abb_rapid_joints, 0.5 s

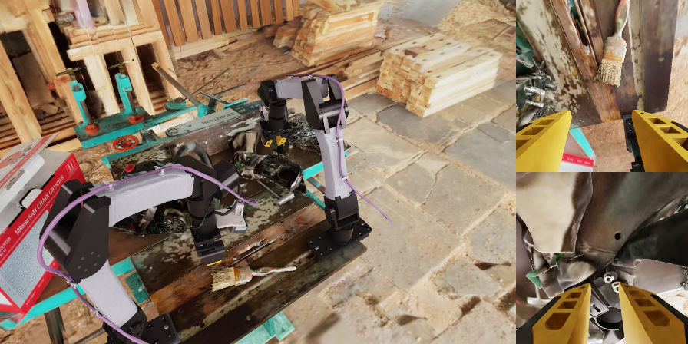R joints -5 118 94 -57 1 9, 426 -345 80, 14 -2 -99, -23 -97 -1, 31. L joints -71 87 68 -70 1 30, 84 62 132, -1 -3 -100, -98 19 0, 74. Camera -432 224 837, 65 -38 -66, -51 -86 0
T_ROB_R: MoveAbsJ [-4.6,118.4,94.0,-57.4,0.6,8.8], vmax, fine, tool0;
T_ROB_R: g_MoveTo 30.6;
T_ROB_L: MoveAbsJ [-70.6,86.7,68.4,-70.4,1.0,30.3], vmax, fine, tool0;
T_ROB_L: g_MoveTo 73.7;

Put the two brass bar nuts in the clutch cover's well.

T_ROB_R: MoveAbsJ [-4.9,119.5,93.7,-58.0,0.5,8.5], vmax, fine, tool0;
T_ROB_R: g_MoveTo 30.1;
T_ROB_L: MoveAbsJ [-78.6,93.5,66.7,-56.7,0.5,33.3], vmax, fine, tool0;
T_ROB_L: g_MoveTo 72.8;
